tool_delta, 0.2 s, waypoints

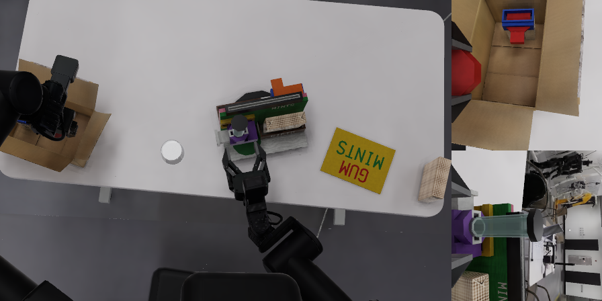R 39 1276 300, -19 24 95, 98 -1 19, 63. L -395 1225 339, -20 98 4, 95 20 -23, 48. Camera 1420, 0 97 23, 100 0 0

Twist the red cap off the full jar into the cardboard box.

R499500499500500500501 L497474525504498496456
